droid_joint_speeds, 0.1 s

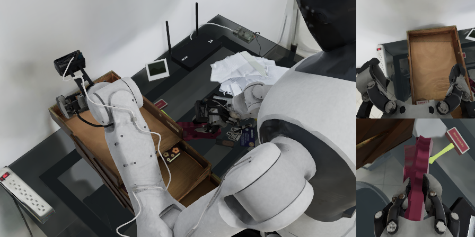R joints -86 -64 60 -101 -84 -14 32, 408 -73 52, 61 49 -63, 73 -65 19, 22. L joints 54 -68 -82 -112 64 8 -80, 558 243 358, 79 -12 -60, -16 -99 -1, 120. Camera -110 595 1137, 42 -47 -78, -74 -67 0

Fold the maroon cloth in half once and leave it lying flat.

[0.13, -0.01, 0.30, 0.22, 0.86, -0.42, 0.17, 0.83, 0.00, 0.00, 0.00, 0.00, 0.00, 0.00, 0.00, 0.00]
